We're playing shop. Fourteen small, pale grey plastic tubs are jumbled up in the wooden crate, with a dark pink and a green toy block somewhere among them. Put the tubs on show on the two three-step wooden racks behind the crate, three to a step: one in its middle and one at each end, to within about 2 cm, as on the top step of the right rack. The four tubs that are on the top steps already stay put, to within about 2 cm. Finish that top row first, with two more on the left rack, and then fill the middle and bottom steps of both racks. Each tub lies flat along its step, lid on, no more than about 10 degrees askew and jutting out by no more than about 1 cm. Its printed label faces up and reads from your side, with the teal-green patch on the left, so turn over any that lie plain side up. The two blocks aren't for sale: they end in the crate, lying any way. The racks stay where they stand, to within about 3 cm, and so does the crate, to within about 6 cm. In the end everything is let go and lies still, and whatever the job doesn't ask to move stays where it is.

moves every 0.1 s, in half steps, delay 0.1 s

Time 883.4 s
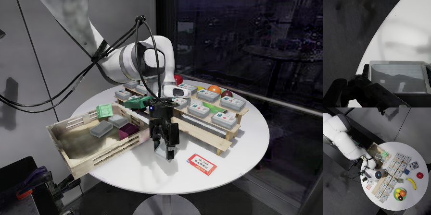C529 R498602347507587452456547577076e413471331

R484464502504508424490
R490466504511512428490
R496478507524520437490
R499492510534524444490
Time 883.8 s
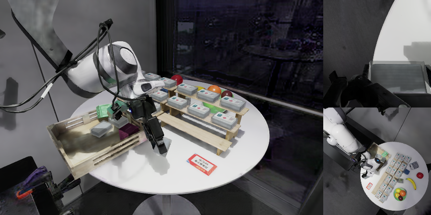C529 R497599347542576450483561578076e404466328

R499508510549532455490
R499516507559540465490
R497518506562544476490
R497518503561544483490
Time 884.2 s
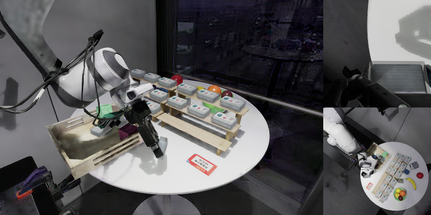C529 R497602348549577459505545589076e403465327

R497516503554544488490
R497518500548544491490
R496520501542542491490
R494524503538542492490
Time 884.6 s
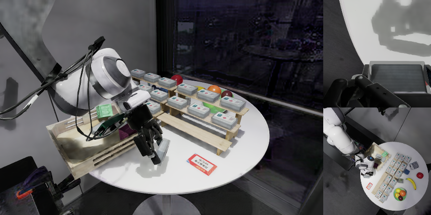C529 R498605349546584470528518594076e405465326

R496530504532540492490
R497534503528538494490
R500536503521530495490
R501538501515524495490
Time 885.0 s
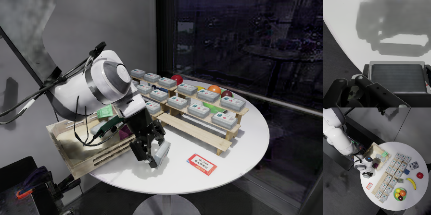C529 R497609349544586474544504590076e406466326

R503534503511518497490
R507530504508512497490
R510520507506508497490
R513512507504506496490
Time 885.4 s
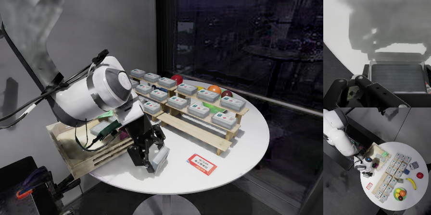C529 R495612348543587475548502588076e408467328

R514506508504506496490
R514504508504504496490
R514502508503504497490
R514504508503504497490
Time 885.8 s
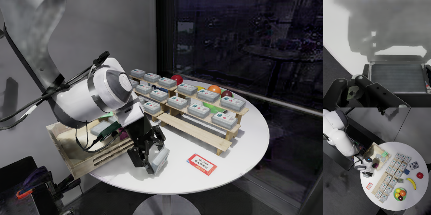C529 R495613348543587475549501587076e408468329

R513504507
R509504505
R504504501
hold
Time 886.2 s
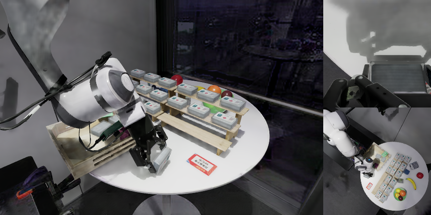C529 R497613349543587475550500586076e409468330

hold
hold
hold
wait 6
R497498500500500500514
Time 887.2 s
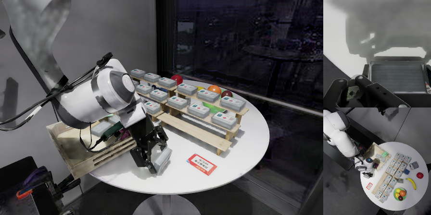C529 R497614349543587475551500586076e409469331

R497498500500500500507
R497498500500500500507
hold
hold
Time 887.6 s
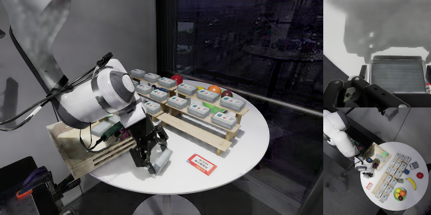C529 R497614349543587475551500586083e409469331

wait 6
R497496506503500506500
R496496510507500513500
R497496509513500521500
R497496503516498529500
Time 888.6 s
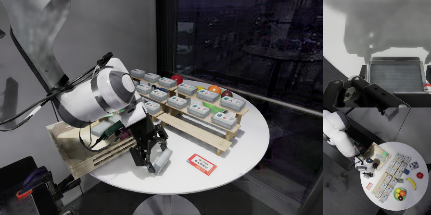C529 R497614350541588476551500586083e410468330

R496498493520498534500
R491500486522496535500
R487500490525496538500
R484500496525496541500
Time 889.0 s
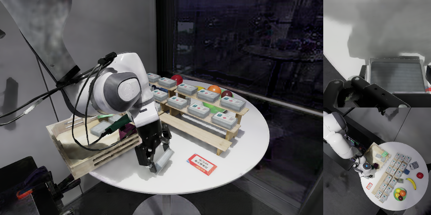C529 R497613350525596485551500586083e412468324

R483498500528498546500
R486498506528498552500
R492496511531498555500
R497498514534496557500
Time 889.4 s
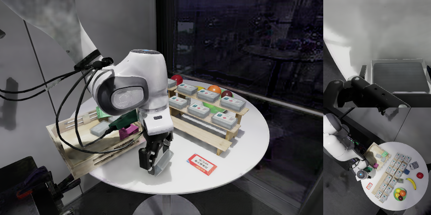C529 R495612348503600499551500586083e415467317

R500506517536498560500
R503516523538498562500
R508526527539498563500
R510532530541498564500
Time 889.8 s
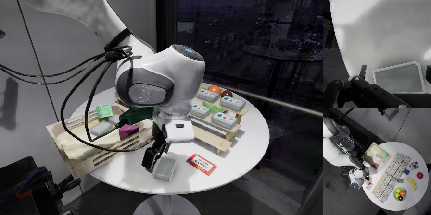C529 R492607347471595516551501586083e422470312

R513534532542498566500
R516532532544500564500
R516530532542500560500
R516530532541502559500
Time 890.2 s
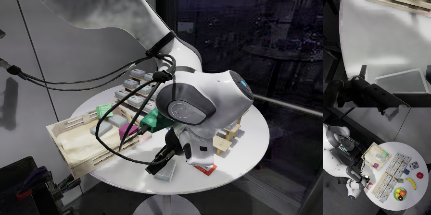C529 R491607348444577530550503587083e435481308

R516528532538502550500
R516526532533502543500
R515524531529500533500
R513520529525500526500
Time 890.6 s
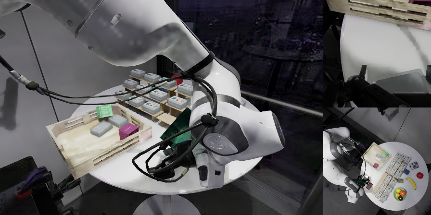C529 R491608348429559539550503586083e446493305

R512518528517500517500
R510518527514502511500
R506516525510502507500
R505516524510502507500
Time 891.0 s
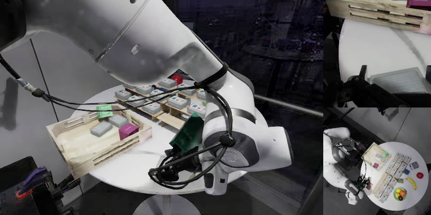C529 R492608349426554541549502587083e450499304

R502516524509502505500
R502520518509502505500
R502520513506500503500
R502516507
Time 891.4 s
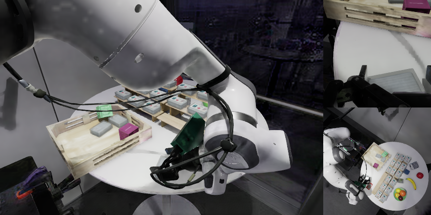C529 R492609351425550543550501587083e451501304

R506514506
R507514504
R507514504
R507514504
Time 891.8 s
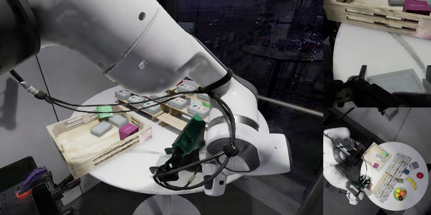C529 R492609351424549543550500587083e451502304

R506514503
R506514503
R506514503
R506514503
R506514503
R510496498
R514478494
R528454485497498494500
R539430477497496494500
R545434468494488492500
R546446461491480489500
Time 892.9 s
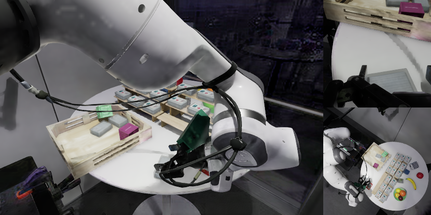C529 R498603351425550544549497587083e452503304

R551472452487472485500
R556494448486466483500
R549510455486468486500
R542520462486470489500
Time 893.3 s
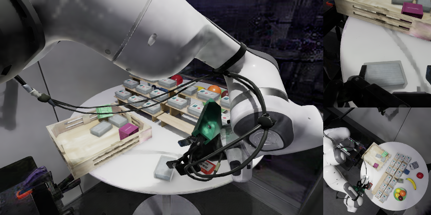C529 R505599347426556536540495591083e452505304

R519524471486478495500
R500524480487484496500
R493512482489490497500
R491500478489492497500
